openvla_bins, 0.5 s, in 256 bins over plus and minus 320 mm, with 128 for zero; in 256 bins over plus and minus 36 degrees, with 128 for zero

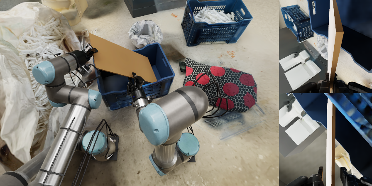R -43 -94 891, -28 -82 49, -62 55 56, 38. L -231 -214 793, 37 -48 80, -60 53 60, 8. Camera 1038, -2 -48 -88

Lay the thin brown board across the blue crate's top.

127 126 129 131 128 128 97 128 128 128 128 128 128 1
